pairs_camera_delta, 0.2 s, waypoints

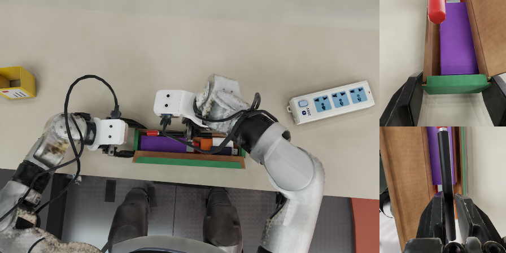R 1 12 779, -29 39 88, 12 -89 44, 10. L -107 32 838, 82 15 56, -8 99 -14, 51. Camera 852, 0 -19 -98

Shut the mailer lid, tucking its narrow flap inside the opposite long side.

R: position x=-5 y=+8 z=+3 rotation rx=-0.7 ry=-0.2 rz=+1.5 grip=-10 | L: position x=-1 y=+1 z=+5 rotation rx=-4.1 ry=+0.0 rz=+0.1 grip=-11
